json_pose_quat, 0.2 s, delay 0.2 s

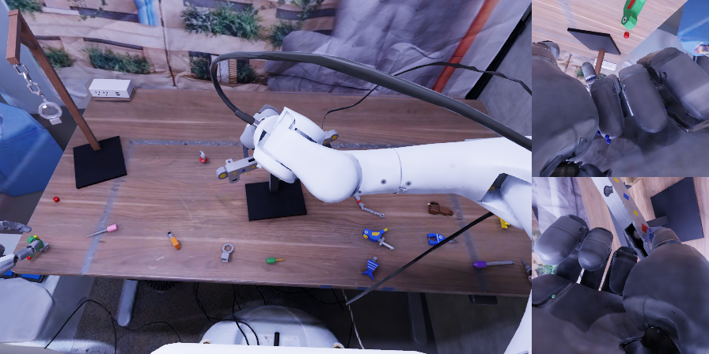R 504 20 296, 27 -45 -85, -90 -44 -5, 18, tips -46 -151 237, -45 -177 237, -19 -135 143, 4 -133 146, 21 -137 140. L 348 586 137, 53 -38 -75, 67 74 9, 34, tips -82 145 217, -81 187 217, -35 141 113, -14 141 109, 7 145 107. Camera 30 10 881, 58 4 -81, 6 -100 0
{"right": {"position": [0.504, 0.020, 0.296], "rotation": [0.122, 0.813, -0.514, 0.245], "gripper": 0.018, "thumb": [-0.046, -0.151, 0.237], "index": [-0.045, -0.177, 0.237], "middle": [-0.019, -0.135, 0.143], "ring": [0.004, -0.133, 0.146], "little": [0.021, -0.137, 0.140]}, "left": {"position": [0.348, 0.586, 0.137], "rotation": [0.340, 0.350, 0.869, -0.084], "gripper": 0.034, "thumb": [-0.082, 0.145, 0.217], "index": [-0.081, 0.187, 0.217], "middle": [-0.035, 0.141, 0.113], "ring": [-0.014, 0.141, 0.109], "little": [0.007, 0.145, 0.107]}}

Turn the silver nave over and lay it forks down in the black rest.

{"right": {"position": [0.518, 0.019, 0.291], "rotation": [0.146, 0.776, -0.570, 0.227], "gripper": 0.000, "thumb": [-0.047, -0.150, 0.237], "index": [-0.045, -0.177, 0.238]}, "left": {"position": [0.343, 0.627, 0.100], "rotation": [0.356, 0.276, 0.888, -0.089], "gripper": 0.036}}
